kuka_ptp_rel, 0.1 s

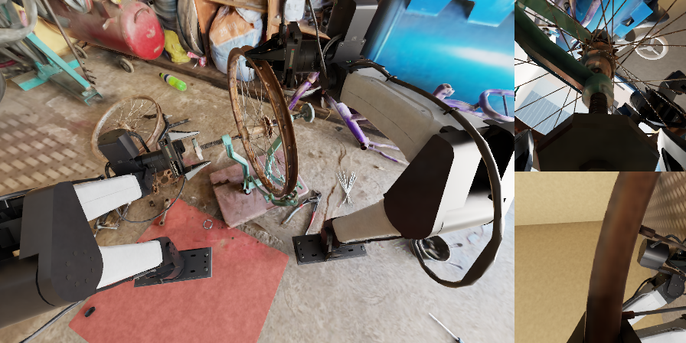R joints 4 84 72 14 -82 94, 327 -38 591, 6 100 0, -3 1 -100, 15. L joints 12 78 24 35 86 -110, 269 117 390, 28 -96 -2, 60 16 78, 85. Camera -60 -3 790, 51 -6 -86, -12 -99 0

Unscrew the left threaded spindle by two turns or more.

R: GRIP(0.0)
L: PTP_REL {A1 -0.02, A2 0.57, A3 -0.56, A4 3.33, A5 -0.04, A6 8.51}
L: GRIP(85.8)
